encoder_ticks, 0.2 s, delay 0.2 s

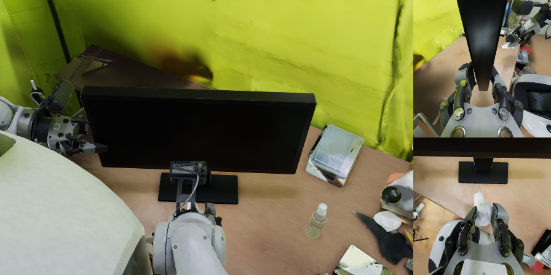R joints -93 -73 55 -114 -87 21 54, 359 -67 113, 64 20 -74, 31 -95 1, 32. L joints 37 -39 -4 -65 59 -38 48, 430 174 184, 27 -94 -19, -96 -27 -1, 31. Camera -44 -228 863, 62 22 -76, 33 -94 0
994,1215,2678,746,1059,2285,2667,32,2464,1601,2007,1314,2725,1617,2596,31

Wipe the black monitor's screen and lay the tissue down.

1047,1079,2568,755,909,2342,2751,25,2464,1601,2007,1314,2725,1617,2596,25
